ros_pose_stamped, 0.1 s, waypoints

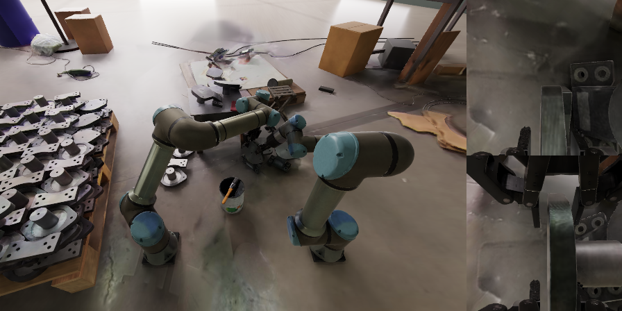R 473 -111 170, 25 48 -84, 61 -75 -25, 29. L 541 -59 169, -14 17 -98, 62 -75 -22, 36. Camera -340 57 954, 71 -1 -71, -2 -100 0
right_pose: {position: {x: 0.4731, y: -0.1108, z: 0.1705}, orientation: {x: -0.915, y: -0.288, z: -0.200, w: 0.202}}
right_gripper: {position: 0.0289}
left_pose: {position: {x: 0.5409, y: -0.0588, z: 0.1686}, orientation: {x: -0.935, y: -0.337, z: 0.036, w: 0.105}}
left_gripper: {position: 0.0360}

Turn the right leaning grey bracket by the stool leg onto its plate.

right_pose: {position: {x: 0.4682, y: -0.1057, z: 0.1705}, orientation: {x: -0.915, y: -0.287, z: -0.200, w: 0.200}}
right_gripper: {position: 0.0280}
left_pose: {position: {x: 0.5409, y: -0.0588, z: 0.1686}, orientation: {x: -0.936, y: -0.337, z: 0.034, w: 0.096}}
left_gripper: {position: 0.0277}
